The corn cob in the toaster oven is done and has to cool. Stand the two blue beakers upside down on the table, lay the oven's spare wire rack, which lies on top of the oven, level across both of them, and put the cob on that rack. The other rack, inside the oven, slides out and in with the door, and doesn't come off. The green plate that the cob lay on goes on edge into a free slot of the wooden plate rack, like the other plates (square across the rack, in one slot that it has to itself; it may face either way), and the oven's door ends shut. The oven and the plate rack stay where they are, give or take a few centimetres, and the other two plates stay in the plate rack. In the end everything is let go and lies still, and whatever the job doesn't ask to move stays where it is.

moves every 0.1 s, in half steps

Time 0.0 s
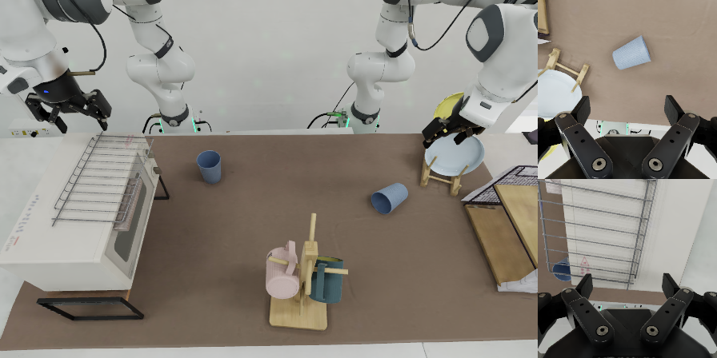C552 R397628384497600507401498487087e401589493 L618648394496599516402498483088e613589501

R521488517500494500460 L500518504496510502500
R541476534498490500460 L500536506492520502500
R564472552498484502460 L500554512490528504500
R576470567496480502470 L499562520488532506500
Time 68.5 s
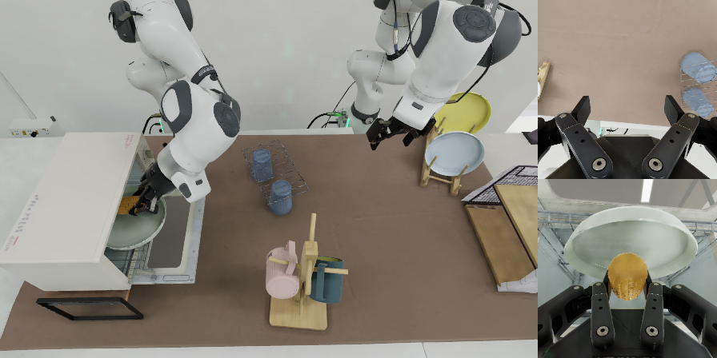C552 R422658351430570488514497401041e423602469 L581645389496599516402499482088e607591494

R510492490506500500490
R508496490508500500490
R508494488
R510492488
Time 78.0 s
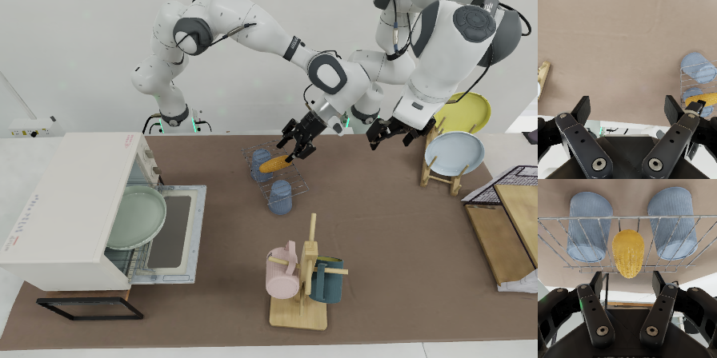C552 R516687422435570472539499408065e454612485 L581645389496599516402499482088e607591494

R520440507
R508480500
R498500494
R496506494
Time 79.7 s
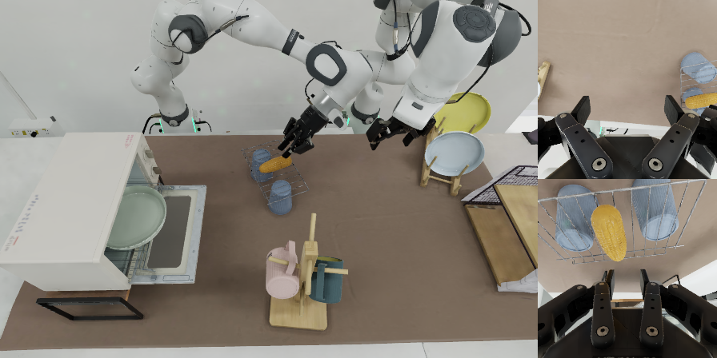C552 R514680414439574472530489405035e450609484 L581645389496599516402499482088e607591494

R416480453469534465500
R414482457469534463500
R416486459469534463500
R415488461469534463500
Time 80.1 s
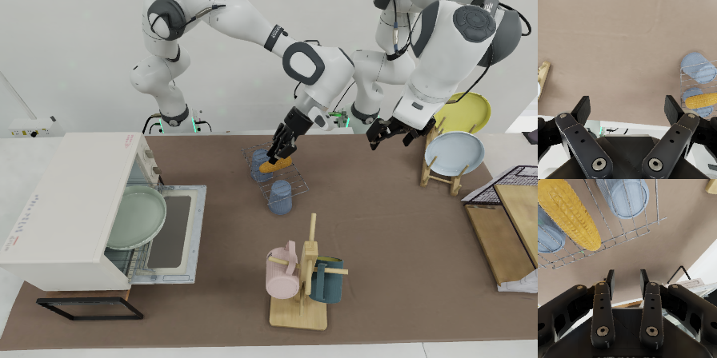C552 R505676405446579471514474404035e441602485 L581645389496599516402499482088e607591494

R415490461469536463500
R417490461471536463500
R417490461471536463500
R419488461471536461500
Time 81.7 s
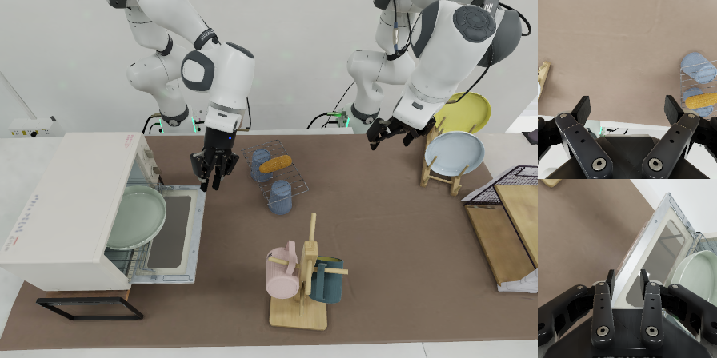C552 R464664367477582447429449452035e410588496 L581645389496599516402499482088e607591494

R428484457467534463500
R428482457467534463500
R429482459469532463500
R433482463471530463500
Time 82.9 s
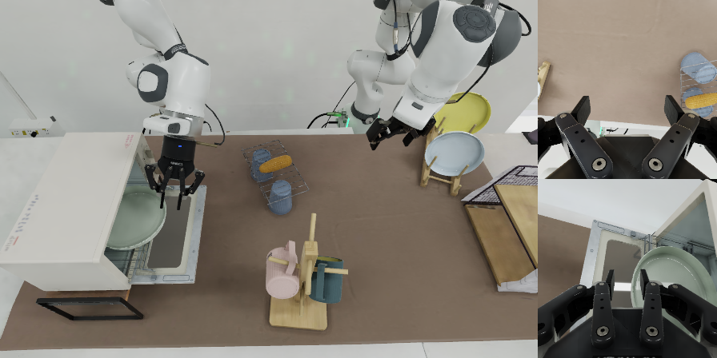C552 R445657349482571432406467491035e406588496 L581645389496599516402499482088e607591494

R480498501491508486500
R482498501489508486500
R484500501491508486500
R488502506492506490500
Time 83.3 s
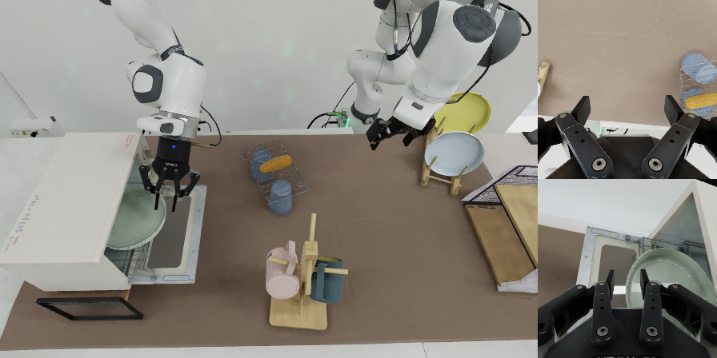C552 R442656347482569430405471495035e405588496 L581645389496599516402499482088e607591494

R494504508494504492500
R496504510494502492500
R498506510494502492500
R498506510496502494500
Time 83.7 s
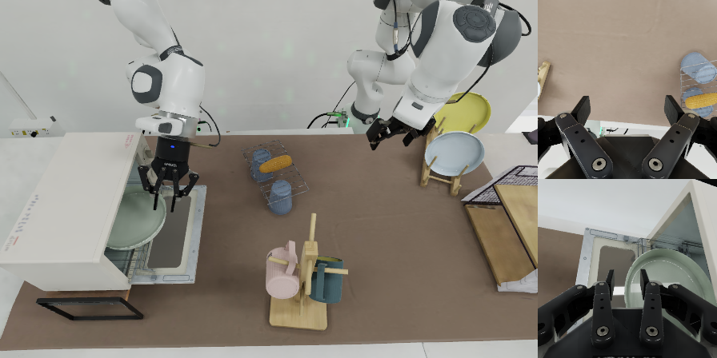C552 R442656347482569430404471496035e405588496 L581645389496599516402499482088e607591494

R498506512496502494500
R498506512496500494500
R498502510
R496498510
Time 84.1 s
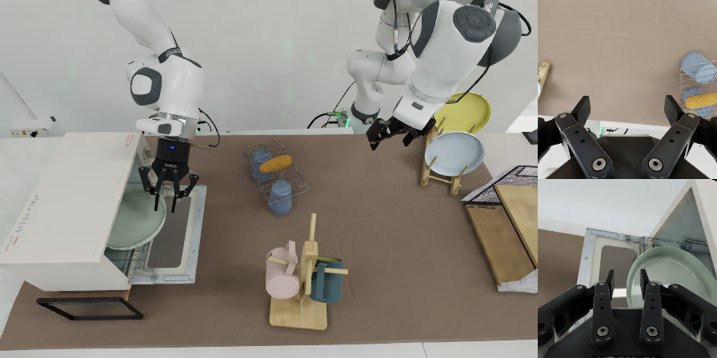C552 R442658348484568429404474497035e405588497 L581645389496599516402499482088e607591494

R496494508
R498494506
R500496502
hold
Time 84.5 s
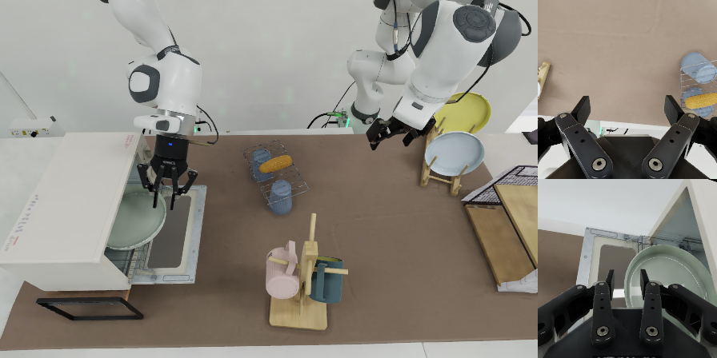C552 R441657349484568428403475497035e404588498 L581645389496599516402499482088e607591494

R502502498
R502502496
R502502496
R502502496
R502502496
R502502496
R502502496
R502502496
R502502496
R502502496
R502502496
R502502496
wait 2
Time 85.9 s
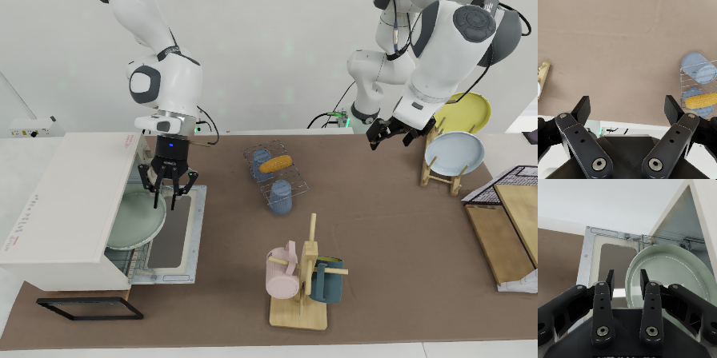C552 R442657349484568429403474497035e404588498 L581645389496599516402499482088e607591494

R500496496
R500496496
R500496496
hold
hold
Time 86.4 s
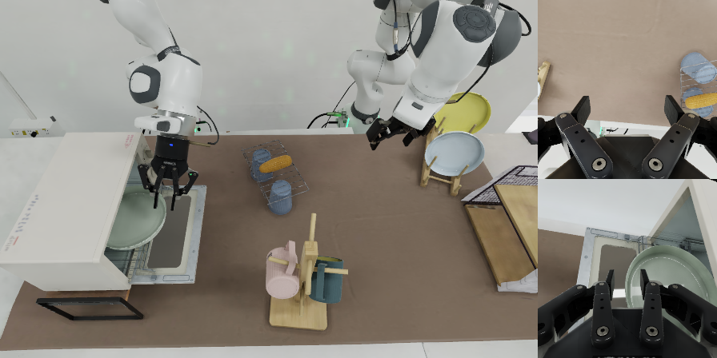C552 R442657349484568429403474497035e404588498 L581645389496599516402499482088e607591494

hold
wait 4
R496520500
R490542498
R488554498
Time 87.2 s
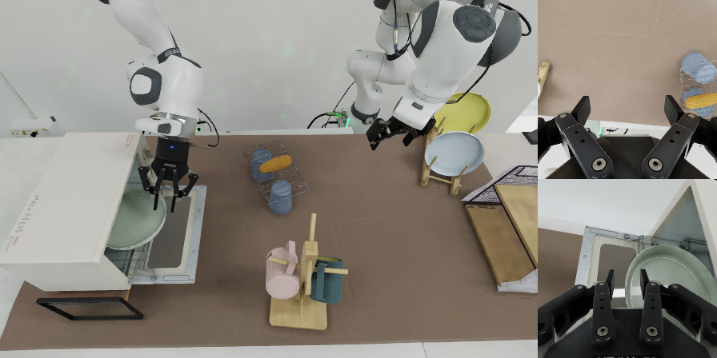C552 R441659348483568429404473497035e405588497 L581645389496599516402499482088e607591494

R486560499
R486552501
R486544505
R488528508
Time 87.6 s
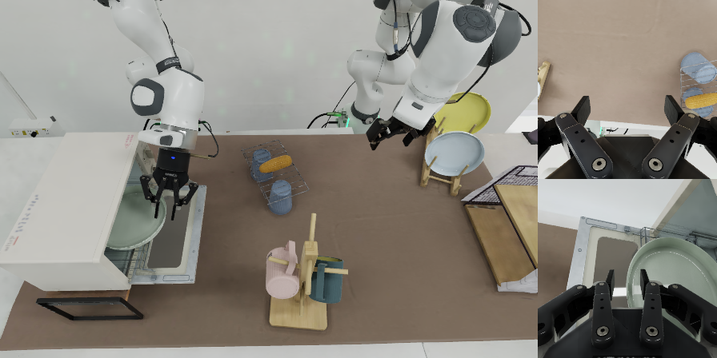C552 R440666347482568429404472497035e406589494 L581645389496599516402499482088e607591494

R492518510
R496510510
R496508510
R496508510498500494464
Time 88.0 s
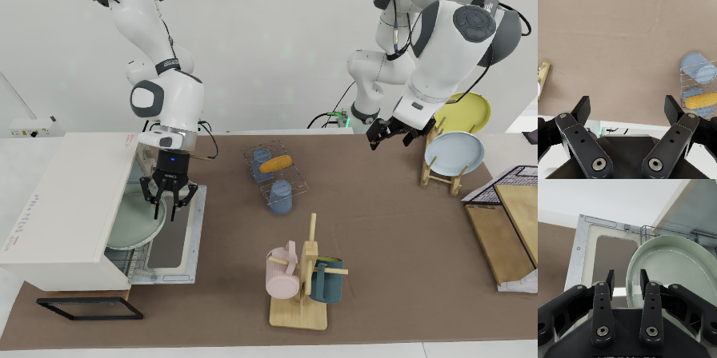C552 R440667347482568429404472497034e406589493 L581645389496599516402499482088e607591494

R496508510498500494464
R496506510500500496465
R496502510500500496482
R498498508
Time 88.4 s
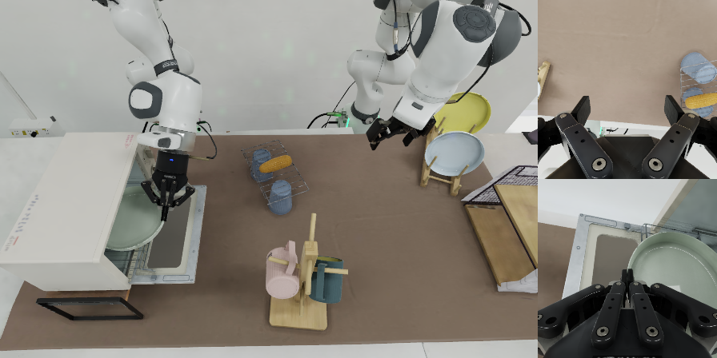C552 R439668347483568429404473497003e406589493 L581645389496599516402499482088e607591494

R498500508
R498500508
R498500508
R500500506
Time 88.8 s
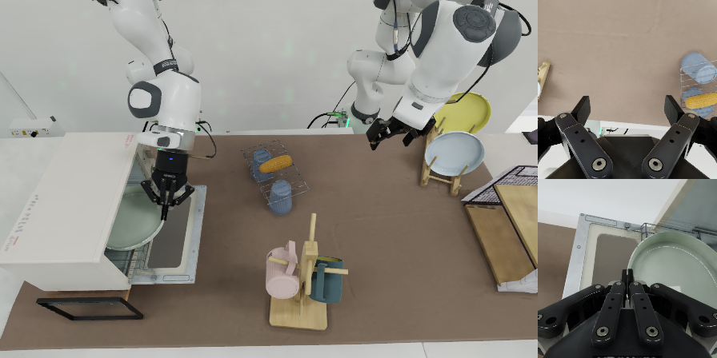C552 R439667348484568429403474497003e405589494 L581645389496599516402499482088e607591494

R500500504
hold
R500488502
R500476500
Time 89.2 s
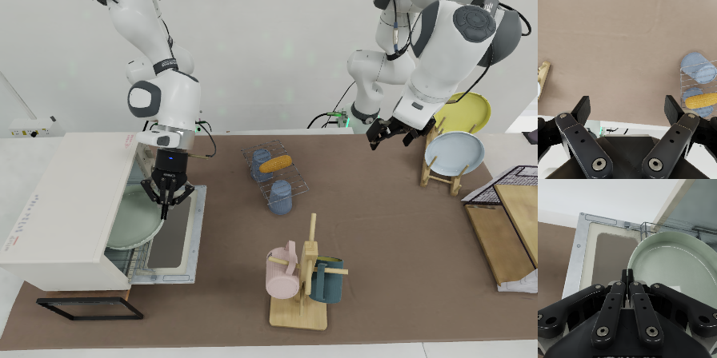C552 R439667348484568429403475497003e405588495 L581645389496599516402499482088e607591494

R500458500
R500444500
R500448498
R502460498502498506496
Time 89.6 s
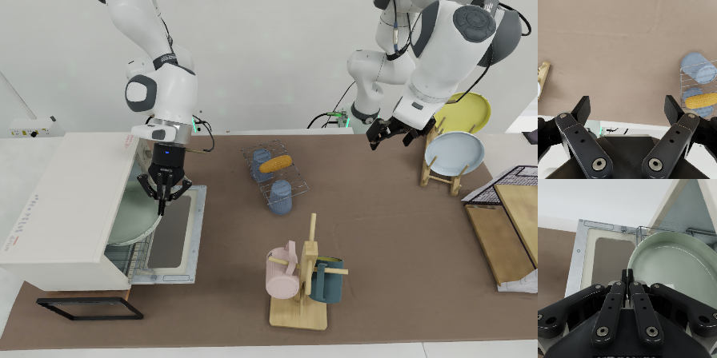C552 R438663349485568429403477499003e404588497 L581645389496599516402499482088e607591494

R506474496502498508496
R508484494502496508496
R510486492502496506496
R508486492502496506496
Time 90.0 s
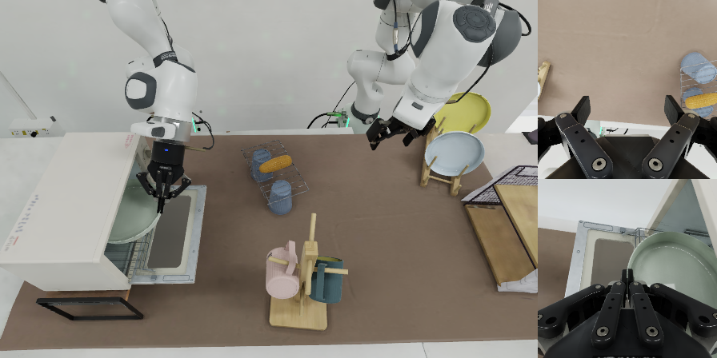C552 R438662349484568429403476498003e404588498 L581645389496599516402499482088e607591494

R506486492502498506496
R506488492
R504492492
R502498492
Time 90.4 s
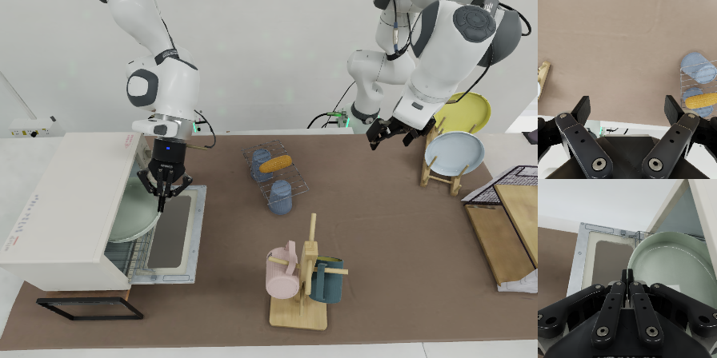C552 R439660349483568429404474498003e404588498 L581645389496599516402499482088e607591494

R500502494
R500506494
R500506494
R500506494
R500504494
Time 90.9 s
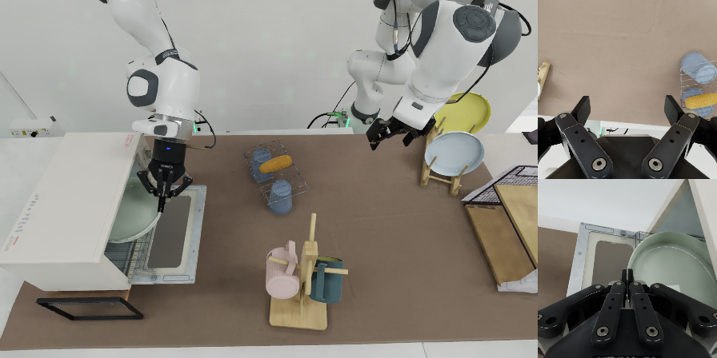C552 R439660349483568429404474498003e404588497 L581645389496599516402499482088e607591494

R500502496
hold
hold
hold
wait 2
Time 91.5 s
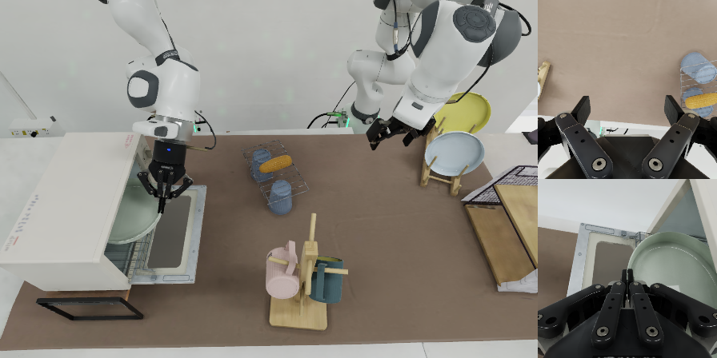C552 R439660348483568429404474498003e404588497 L581645389496599516402499482088e607591494

R526494501 L502500508496502508460
R552486502 L501500516489506516460
R580480503 L503498524483508521460
R598478504 L505496534481508527465
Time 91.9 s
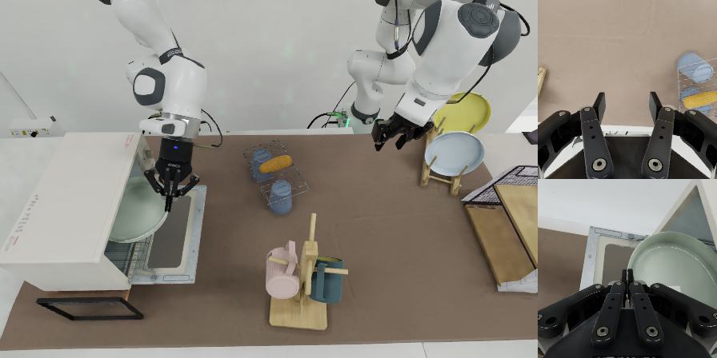C552 R446658349484568429404474497003e406588496 L581646389491599511401493485051e608590498

R604478502 L504496540481508529480
R602478504500500498496 L502496542481508529490
R600480508502498498496 L500500540481508529500
R596480512502498498496 L501500538479508529500
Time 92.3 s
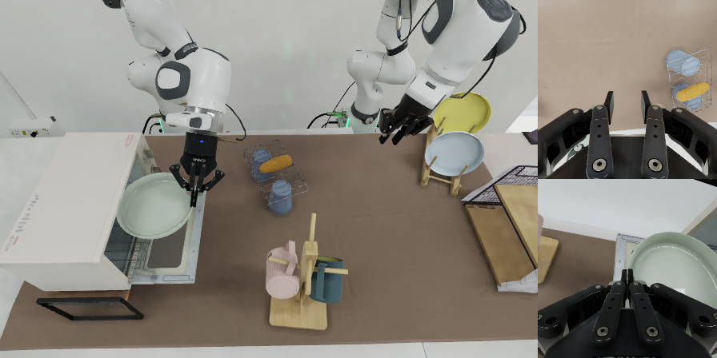C552 R461655350486569429404474494003e409589494 L582645394479598503403479491036e613588510

R568484509 L499502530485506523500
R565484522504492500496 L499500528485506523500
R565484534506484500496 L497498528483506523500
R572484549508478500496 L497496526481506527500
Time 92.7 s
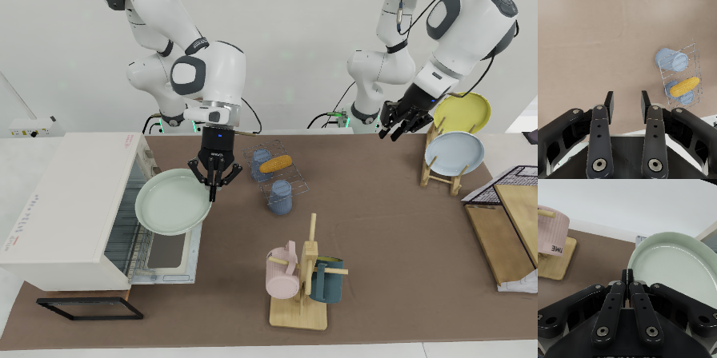C552 R472653353490571430404475489003e411589493 L582645398469595496405469496036e616587520

R554484542506482500496 L499496522485504521500
R552482554506478500496 L501496526483504521500
R550478566508474500496 L499494526481506523500
R555476578510468498496 L499492528479508527500
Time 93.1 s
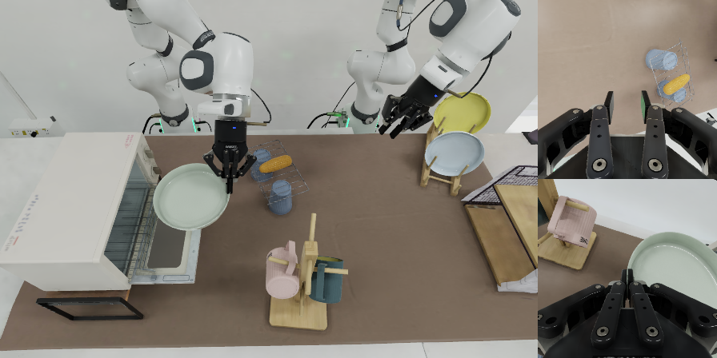C552 R482651358498574433405476477003e412589495 L583645401459591491409459502036e619588527

R539480568506476498496 L499494524485506521500
R537482573506474498496 L501492526483506521500
R539488580508472498496 L497490524483506523500
R549488590510466498496 L495490526479506527500
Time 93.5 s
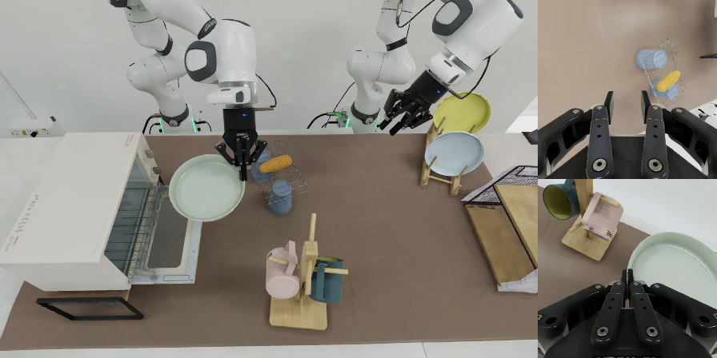C552 R490649366507577437409479464003e411588498 L584645405450585486413451509036e622589535

R535490573506474500496 L497490522483504521500
R535488577506474500496 L497490524483504523500
R539490580508472498496 L495486526481506525500
R549490590510468498496 L495486528479508527500
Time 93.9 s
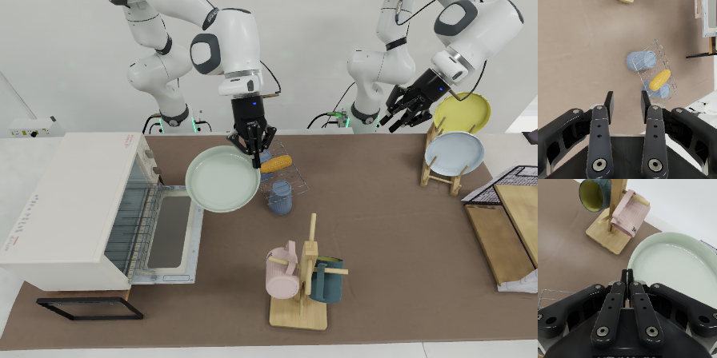C552 R497647373515579441414481453003e410588500 L584645408443580482418444514036e625591540

R531490573506476498496 L495488522483506521500
R531490575506474500496 L495486524483506523500
R535490579508472500496 L493484524481506525500
R543490590510468500496 L493482526479508529500
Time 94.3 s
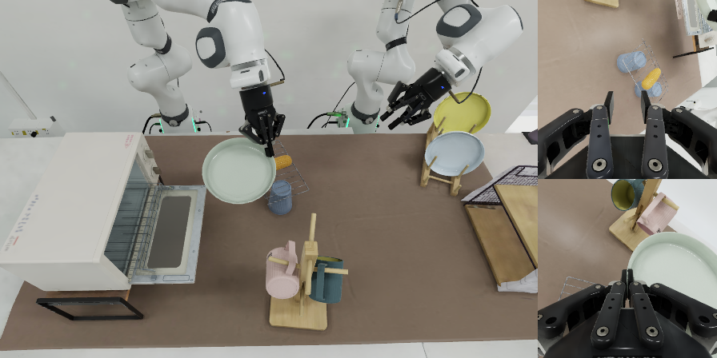C552 R506645383525582448422485439003e409587502 L585645412433571478426437522036e629594547

R529492575508476500496 L493484520483506523500
R531490575508476500496 L493484514487502516500
R535488577510474500496 L492482506492500510500
R545486586510468500496 L490482498494500506500
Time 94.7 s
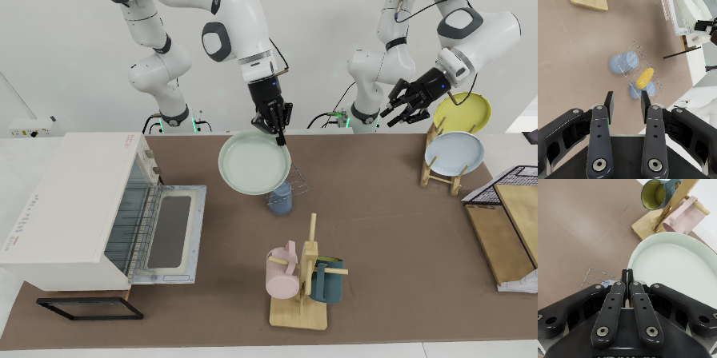C552 R514644392532584456431489429003e408587504 L585645415429566476430434526036e631596550

R531486567508476500496 L490482496496500506500
R533482567508476500496 L492484494496500506500
R537482569508474500496 L494486494
R549480580510468500496 L498490496
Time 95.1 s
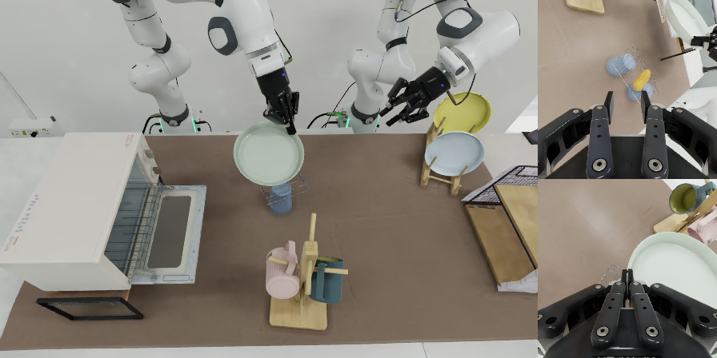C552 R521643401538585464441493420003e408587504 L584644414427564475431433527036e632596551

R536484563508476500496 L500492498
R540484564508476500496 L502496500
R544484564508474500496
R553484574510468500496
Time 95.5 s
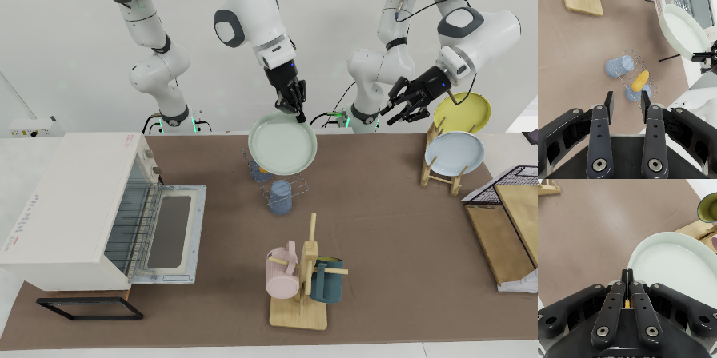C552 R528640411543587474452497412003e409587505 L584643414427563475432432528036e633596551

R544488556508476500496
R548488554508474500496
R554490556510472500496
R564490564512468500496
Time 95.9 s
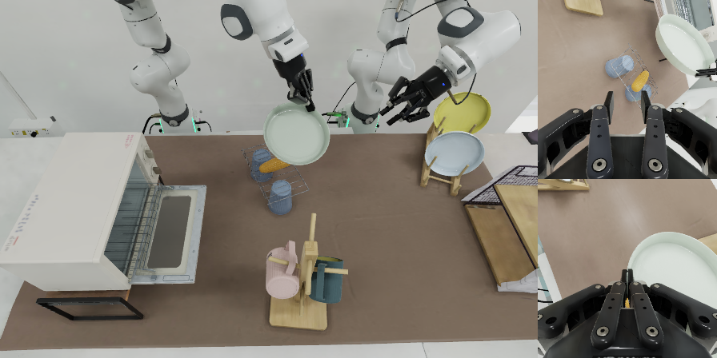C552 R535638420546587484465502406003e410587504 L584643414427563475432432528036e633596551

R550492550508476500496
R552490550508476500496
R556490556508474500496
R564488566512470500496
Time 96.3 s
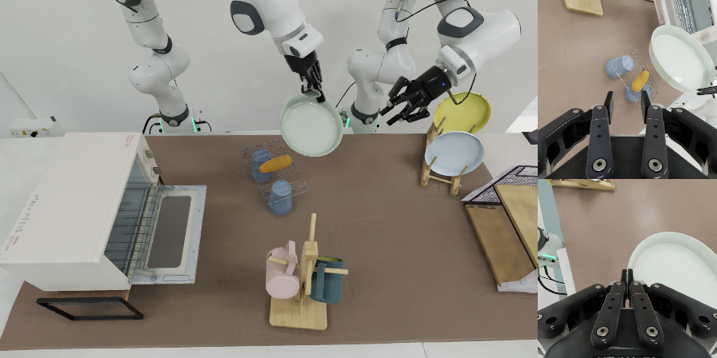C552 R543637428548587494477506403003e414588502 L584643414427563475432432528036e633596551

R550490550508476500496
R552490550508476500496
R556490554510472500496
R560488560510470500496
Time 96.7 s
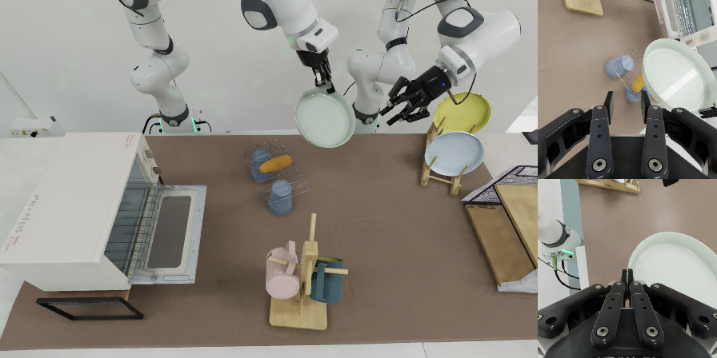C552 R550635437549587505491511401003e418589500 L584643414427563475432432528036e633596551

R550488548508476500496
R546490542508480500496
R539492535506482500496
R535492533506482500496
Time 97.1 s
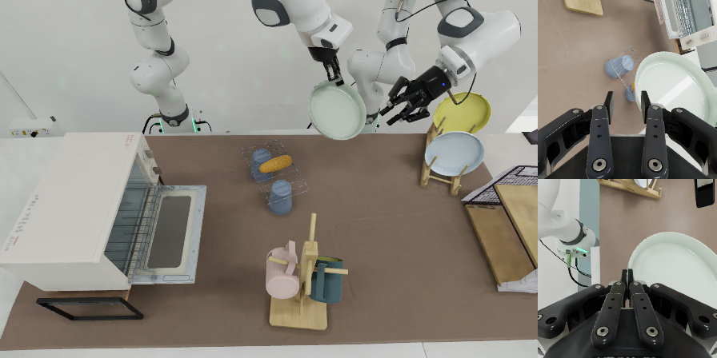C552 R556634443548587513500514401003e423591498 L584643414427563475432432528036e633596551

R531494531506484500496
R527494527504488500496
R523496521504490500496
R519496519504492500496
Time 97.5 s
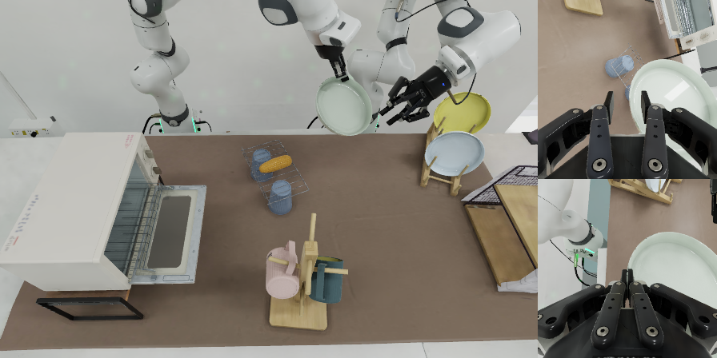C552 R560633447548586518507517402003e426592496 L584643414427563475432432528036e633596551

R515496519504492500496
R515496519504492500496
R515496519504492500496
R511498514502494502496
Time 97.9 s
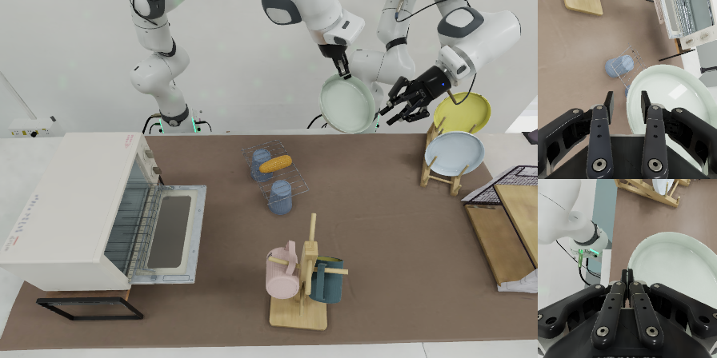C552 R562632449547586521511518402003e428593495 L584643414427563475432432528036e633596551

R508500508
R506500506
R502500504
R502500504
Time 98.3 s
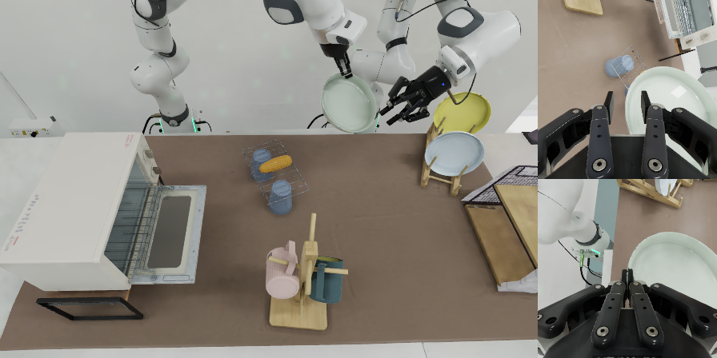C552 R563632450547586522512519402003e429593495 L584643414427563475432432528036e633596551

hold
hold
hold
hold
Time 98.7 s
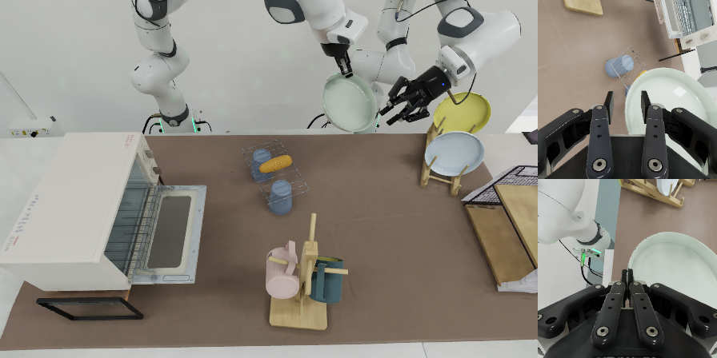C552 R563632450546586522512519403003e429593495 L584643414427563475432432528036e633596551

hold
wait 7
L492512510504498498500
L485524519506498498500
L485524519506498498500
